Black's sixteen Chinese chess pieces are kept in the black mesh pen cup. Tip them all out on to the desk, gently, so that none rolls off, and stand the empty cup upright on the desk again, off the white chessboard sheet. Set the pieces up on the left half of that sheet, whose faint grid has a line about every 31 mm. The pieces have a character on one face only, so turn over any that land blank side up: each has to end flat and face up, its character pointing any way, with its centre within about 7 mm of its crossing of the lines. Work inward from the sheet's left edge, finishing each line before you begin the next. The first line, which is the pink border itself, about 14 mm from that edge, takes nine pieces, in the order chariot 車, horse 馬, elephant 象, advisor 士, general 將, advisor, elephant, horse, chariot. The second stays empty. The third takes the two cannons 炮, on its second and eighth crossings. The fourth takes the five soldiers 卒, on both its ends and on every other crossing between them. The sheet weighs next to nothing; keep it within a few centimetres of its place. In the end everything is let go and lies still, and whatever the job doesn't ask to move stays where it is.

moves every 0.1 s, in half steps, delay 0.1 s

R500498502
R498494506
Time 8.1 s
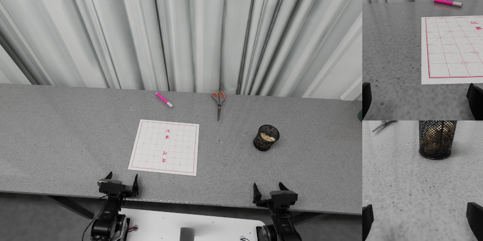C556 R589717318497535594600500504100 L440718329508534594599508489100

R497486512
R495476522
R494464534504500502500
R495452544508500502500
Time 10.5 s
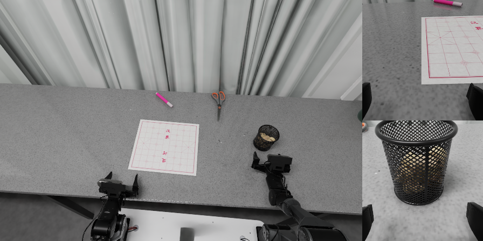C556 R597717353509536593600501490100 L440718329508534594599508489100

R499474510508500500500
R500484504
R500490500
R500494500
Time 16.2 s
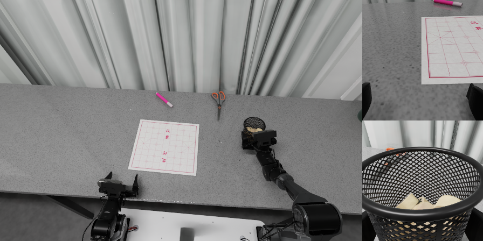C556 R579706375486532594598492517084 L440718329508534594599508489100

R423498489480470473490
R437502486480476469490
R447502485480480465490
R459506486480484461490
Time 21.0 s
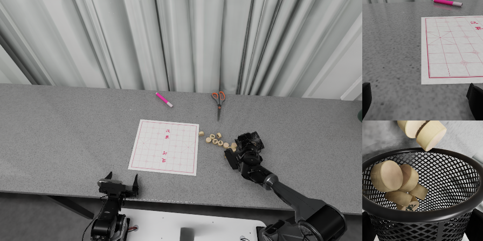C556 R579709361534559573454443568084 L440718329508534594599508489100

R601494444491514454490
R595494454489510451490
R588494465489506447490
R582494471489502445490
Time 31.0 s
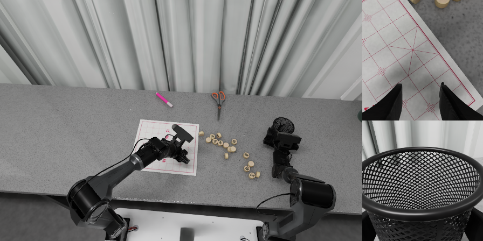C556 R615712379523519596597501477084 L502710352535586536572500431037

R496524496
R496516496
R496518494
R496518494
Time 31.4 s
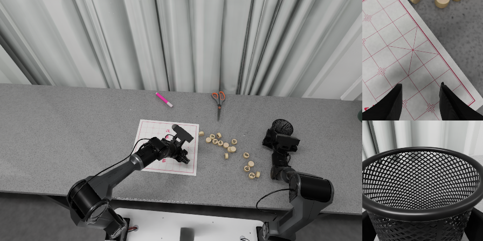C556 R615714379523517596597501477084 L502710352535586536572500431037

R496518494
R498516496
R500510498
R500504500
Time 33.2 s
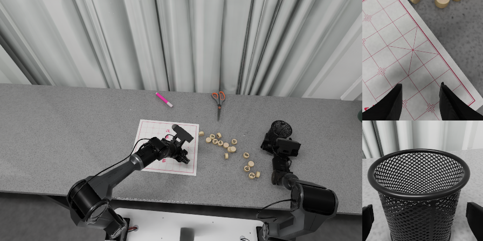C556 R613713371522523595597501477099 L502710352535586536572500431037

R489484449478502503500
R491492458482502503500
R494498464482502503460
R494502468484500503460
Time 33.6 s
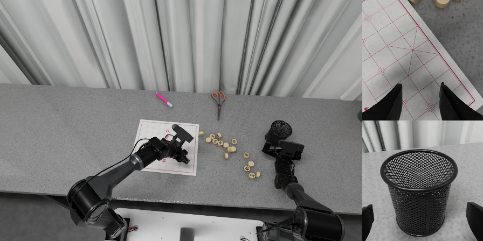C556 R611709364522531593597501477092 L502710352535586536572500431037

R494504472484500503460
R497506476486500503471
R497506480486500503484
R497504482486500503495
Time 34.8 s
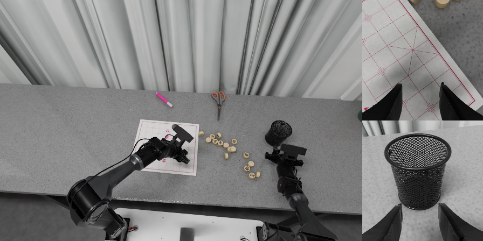C556 R609708356521542588597502476038 L502710352535586536572500431037

R500500504
hold
hold
hold
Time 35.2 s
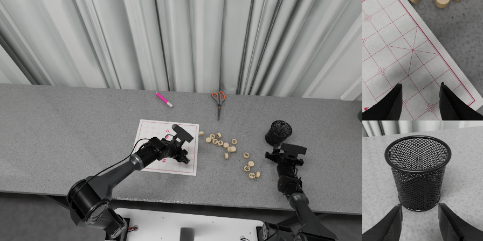C556 R609708356521542588597501476038 L502710352535586536572500431037

hold
hold
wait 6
R502484496504500498500 L529494510502504498500
R504466492510500497500 L555488521506508494500
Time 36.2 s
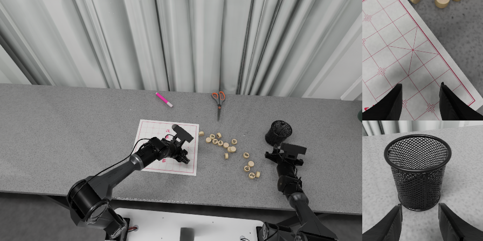C556 R609708357521543588597501476038 L502710352535586537572500431037

R504464492512500497500 L557490521506510494500
R507456488516502497500 L569492520506510494500
R511452485516504497500 L579492519508512492500
R511458487514504497500 L571492516506510492500
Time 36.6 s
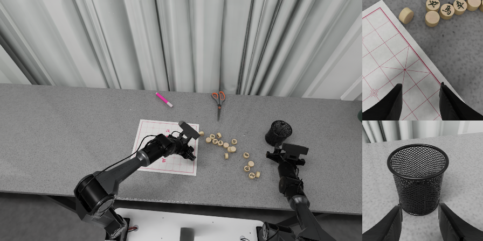C556 R609704356522538590597501476038 L510708356539584538569500428037

R513458483514506495500 L573492516507510490500
R515456481516508495500 L581490515507512490500
R513462481514506495500 L573488512507510490500
R519464479514508497500 L577488509507510490500
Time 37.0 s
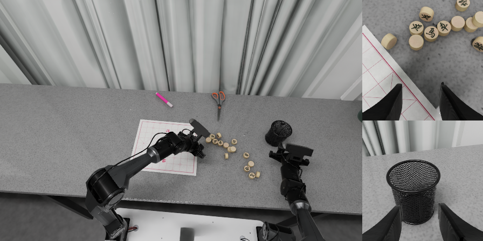C556 R611697354524532592597501474038 L521708359544581538565501424037

R523462475516510497500 L585486507507510488500
R519470479512508497500 L572484506507508488500
R525484478508510498500 L576484503507510486500
R535496478506514498500 L584482503509510485500
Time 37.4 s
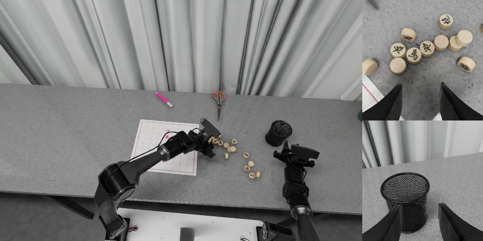C556 R614692351529525592595501470038 L533709360549579538561501421037

R531502480504512500500 L574482502509510485500
R529514484500512500500 L578480497509510485500
R529524490496510502500 L584478497509510483500
R526524492496508500500 L574476496509510485500
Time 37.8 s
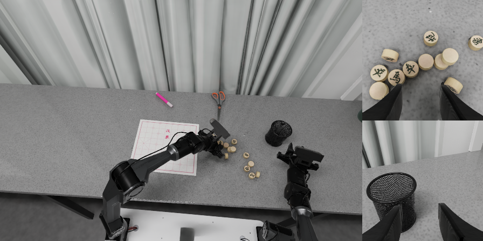C556 R618693349534525590593501464038 L544710361554575538557501418037

R526534494492508504500 L578476491509510483500
R524542497490508505500 L583474489509510481500
R520538497490506505500 L574470490509510481500
R518540497490506505500 L573470486509510481500
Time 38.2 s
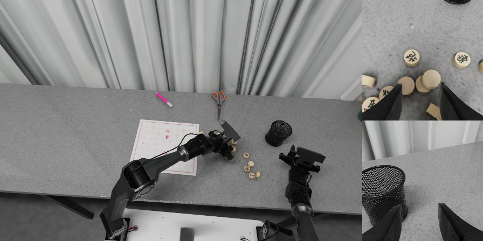C556 R622697349537530588592501461038 L556712360559572537553501415037

R518538497490506505500 L571466484509510481500
R516540497490506505500 L571464484509508481500
R512528495494504502500 L551462487507506484500
R510526495494504502500 L543460487507506484500
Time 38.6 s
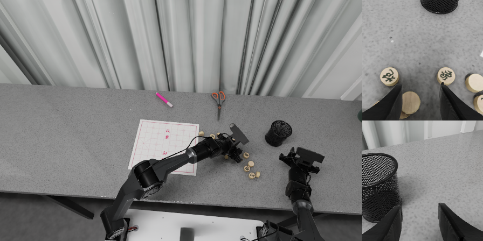C556 R624702349538536585591501459038 L566714358563569535548501412037

R510522495496504502500 L539456490509506483500
R510522495496504502500 L541456487507504484500
R510520495 L537454486507504484500
R508518496496504502500 L533454488507504484500
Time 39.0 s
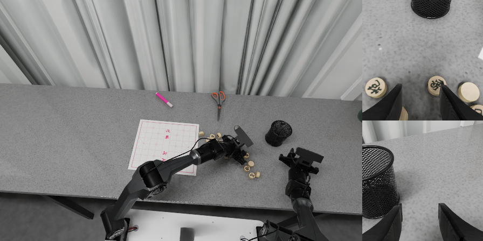C556 R624705349538539584591501458038 L570715357565568535546501411037

R508518494 L530452492507504484500
R506516494 L528450492507504484500
R506516496496502502500 L530450492507504484500
R506516496 L527448490507502484500
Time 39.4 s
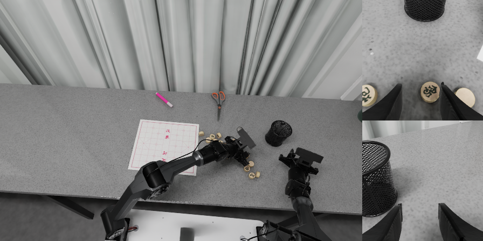C556 R625707349539540583590501457038 L573716356567566534545501411037

R506512494 L521448491505502486500
R504508494 L516446493505502486500
R504506494 L512446495505500486500
R504506496 L510446497505500486500
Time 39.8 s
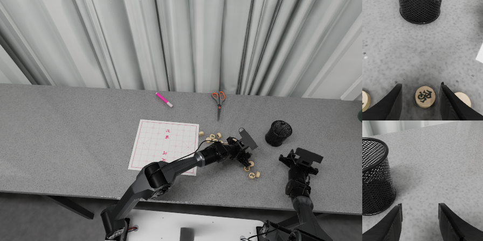C556 R625708349539541582590501457038 L575716355567566534544501410037

R502506496 L510448497505500486500
R502506496 L508452496505500488500
R502504496 L506458496503500490500
L504470498502500494500
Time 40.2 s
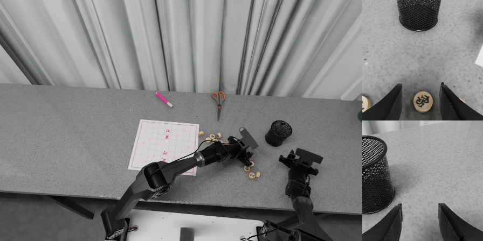C556 R626708349539542582590501457038 L576713355570563535544501410037

L502486500
hold
hold
hold
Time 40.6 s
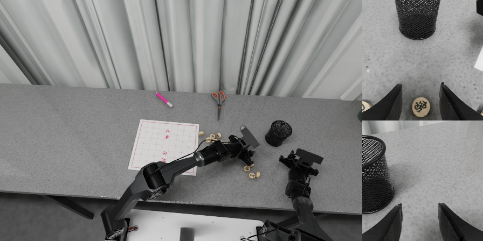C556 R626708348539541582590501456038 L577710355571561535544501410037

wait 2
L502522500
L504540500
L506554498
L506562498
L506554498
L504550498
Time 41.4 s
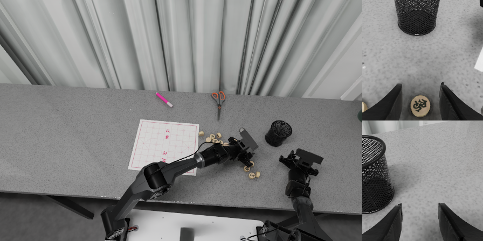C556 R626709348539541582590501456038 L578714355572560535544500410037

L502544500
L502540500
L502540500
L502540498
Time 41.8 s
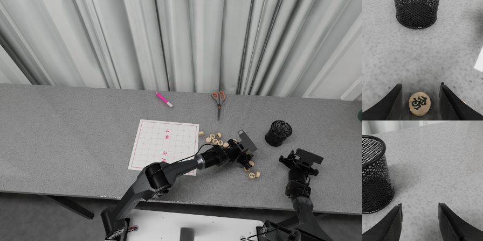C556 R626709348539541582590501456038 L578718355572560535544500410037

L500540498
L500538498
L500538498
L500532500
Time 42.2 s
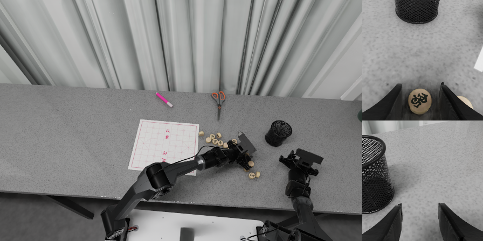C556 R626709348539541582590501456038 L578721354572560535545499411037

L500530500
L500526500
L500524500
L500522500
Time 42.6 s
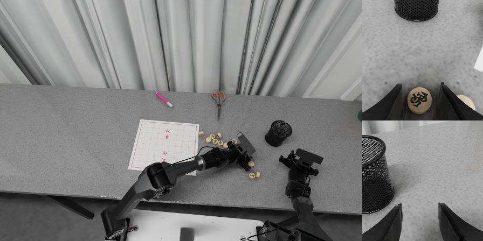C556 R626709348539541582590501456038 L578722354572560535545499410037

L500522498
L498518498
L498512500
L500504500
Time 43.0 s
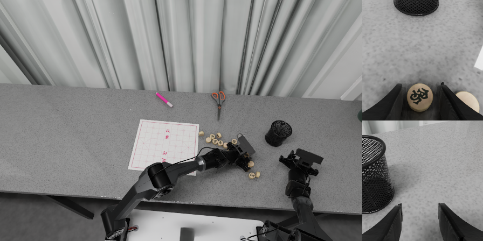C556 R626709348539541582590501456038 L578725354571561535544499410037

hold
L500500500500500500482
L500500500500500500482
L500498500500500500492
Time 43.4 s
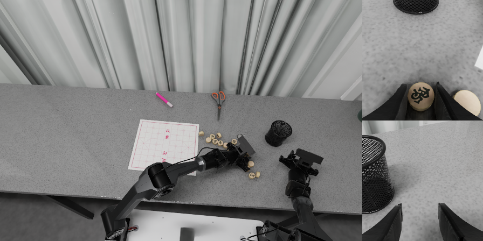C556 R626709348539541582590501456038 L578725354571561535544500410026

L500498500500500500494
L500500500500500500494
L500500500500500500495
L500476500500500500505
L498454500
L498434500
L496420500
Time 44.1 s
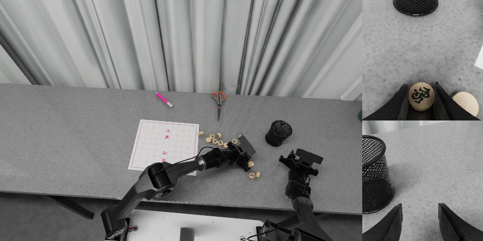C556 R626709348539541582590501456038 L578723354571561535544500410025

L496434500
L496458500
L494478500
L494486500
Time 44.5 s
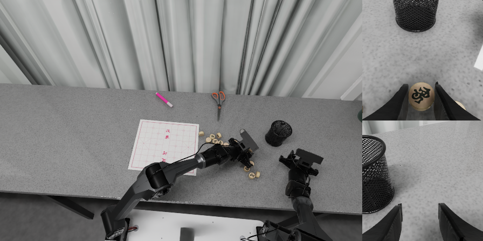C556 R626709348539541582590501456038 L578716355571561535544500410025

L496486500
L496486500
L496486500
L498488500
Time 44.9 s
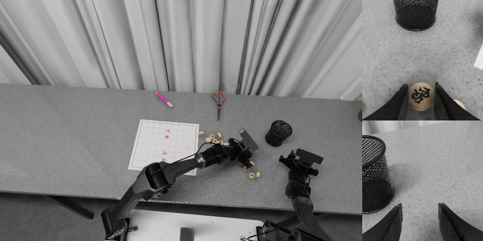C556 R626709348539541582590501456038 L578715354571561535544500410025

L500492500
hold
hold
hold
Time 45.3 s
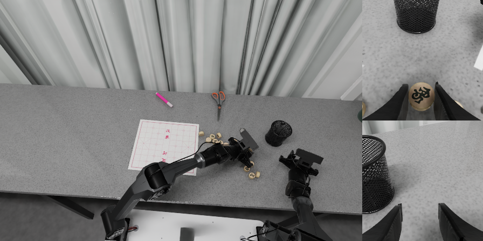C556 R626709348539541582590501456038 L578714354571561535544500410025

hold
L489500513500498500500
L457500545498488502500
L407500592496476504500
L348504637494462508500
L292506665493450510500
L247510664491442511500
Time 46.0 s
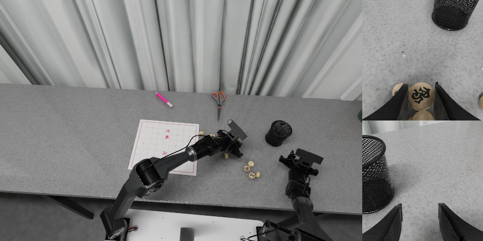C556 R626709348539541582590501456038 L562712369565563543556500417025

L318512605492460508500
L299516588492458508500
L262522575489450509500
L207530564487438509500
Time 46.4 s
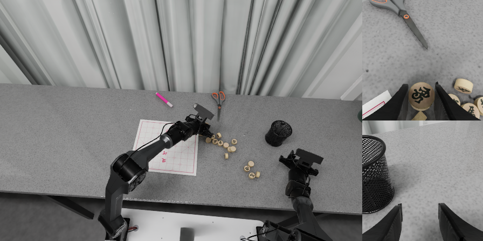C556 R626709348539541582590501456038 L526711389548567556576500435025

L288528543490454507500
L297532516488456505500
L293538493488454505500
L270546474486448505500
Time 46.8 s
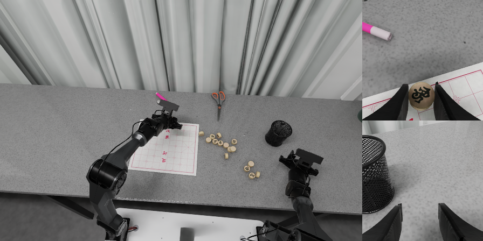C556 R626709348539541582590501456038 L486711395528571564592500460025

L293548462486452503500
L343548461486462503500
L400544472488476503500
L451542485490488501500
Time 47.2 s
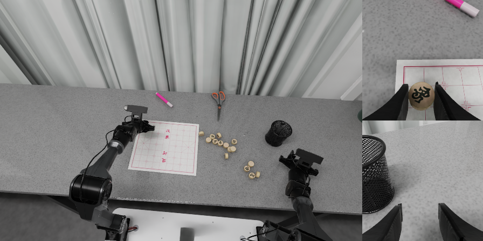C556 R626709348539541582590501456038 L454712390510574567599500485025

L480540493490494501500
L492540496490498501500
L496540498490498501500
L496540498490498501500
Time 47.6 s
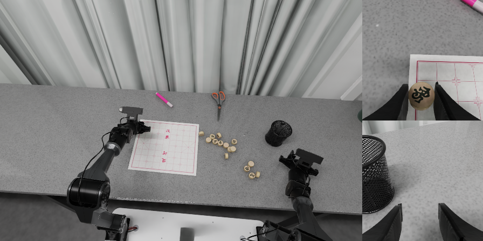C556 R626709348539541582590501456038 L450712388508574567599500488025

L494540498490498501500
L496536498492498500500
L496528500494500500500
L498518500
L498508502
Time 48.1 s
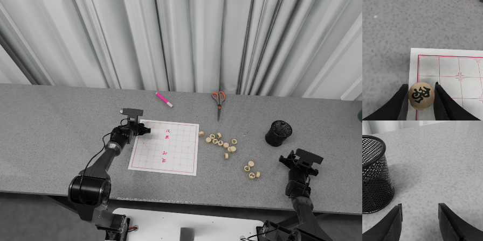C556 R626709348539541582590501456038 L450716388507576565599500489025

hold
hold
hold
hold
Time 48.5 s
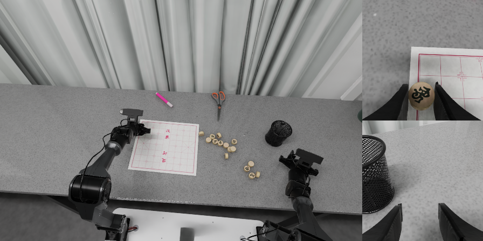C556 R626709348539541582590501456038 L450717388508576564599500489025

L500514502
L496540502
L494552502
L496538500
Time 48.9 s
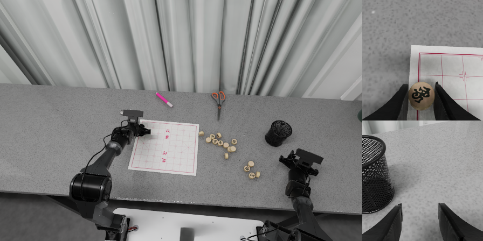C556 R626709348539541582590501456038 L450720388508576564599500489025

L498516502
hold
hold
hold
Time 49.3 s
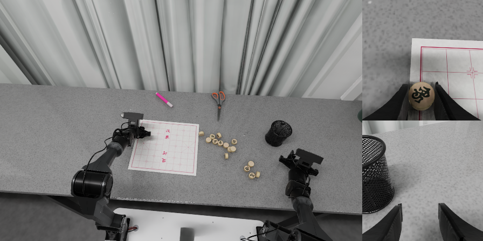C556 R626709348539541582590501456038 L449724388508576564599500489025

L500498500500500500514
L500498500500500500512
L500500500500500500506
L500498500
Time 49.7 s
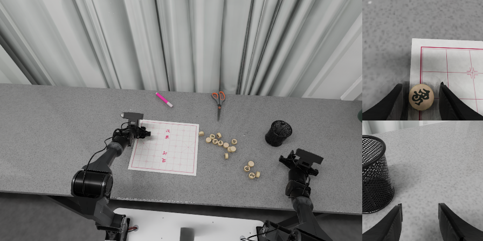C556 R626709348539541582590501456038 L449724388508576564599500489036

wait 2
L502466498
L502430498
L502436498
L500458496
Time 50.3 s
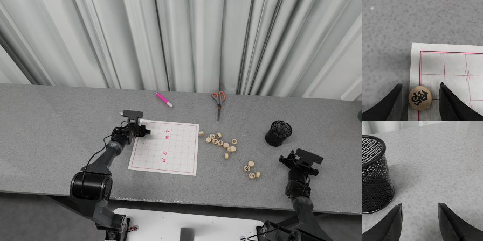C556 R626709348539541582590501456038 L450719389508576564599499489036

L500484494
L500492496
L500492496
L500490496
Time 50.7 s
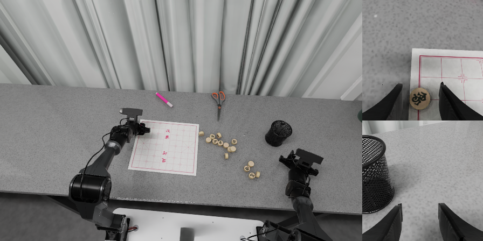C556 R626709348539541582590501456038 L450717389508576564599499489036

L500490498
L502494500
hold
hold
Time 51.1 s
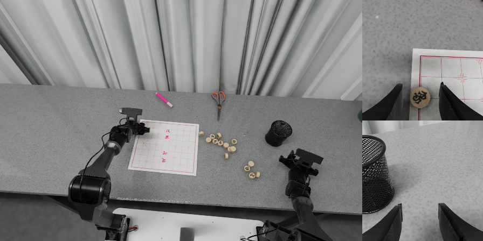C556 R626709348539541582590501456038 L449715388508576564599499489036

hold
L506498502
L523496509498508502500
L551494517498518502500
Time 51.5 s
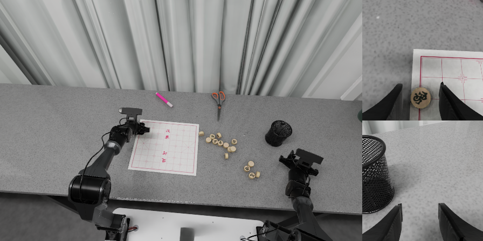C556 R626709348539541582590501456038 L449715389507576564599500489036

L584494525496528504500
L616500527494538504500
L648502525492546506500
L673500518492554506500
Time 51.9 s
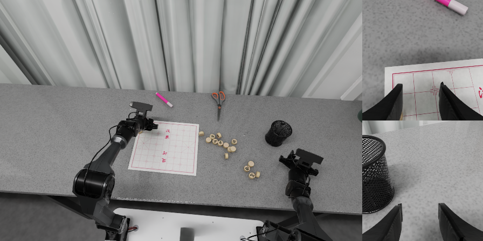C556 R626709348539541582590501456038 L463712393516576563596502473036

L697500504492562506500
L715500483492568506500
L732498460494574506500
L740498433496578506500
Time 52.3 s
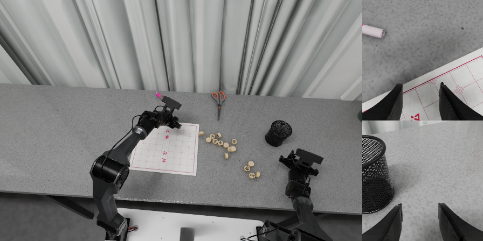C556 R626709348539541582590501456038 L496711395533579552581505441036

L741498405496580504500
L733498380498582502500
L722498354498582502500
L702496335500580500500
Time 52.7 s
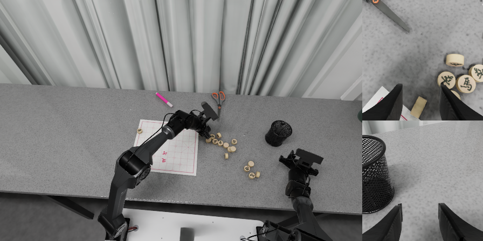C556 R626709348539541582590501456038 L536713381549581532546507412036

L680494323500578498500
L655490316500574498500
L627488320500570496500
L600486332500562496500
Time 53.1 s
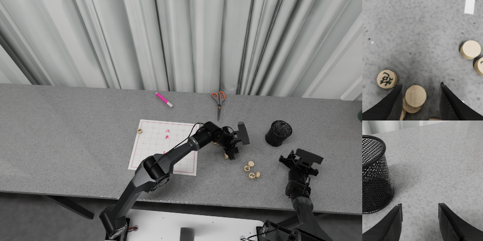C556 R626709348539541582590501456038 L566715355557582510505509401036

L575482353498552494500
L553480381498540494500
L531478416496528494500
L515474447494516494500
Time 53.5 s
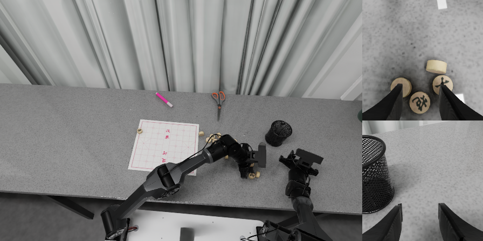C556 R626709348539541582590501456038 L578717335557582497479511403036

L504472468494508494500
L501472476494506494500
L501470476494506494500
L501470476494504494500
